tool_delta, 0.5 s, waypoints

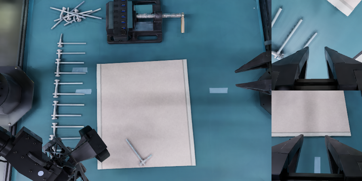R 248 586 163, -82 57 1, 1 0 100, 30. L -201 713 -55, -2 100 2, 61 3 -79, 20. Camera 784, -3 97 22, 100 3 0

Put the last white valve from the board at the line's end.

R500500500500500500499 L595565487499499388510
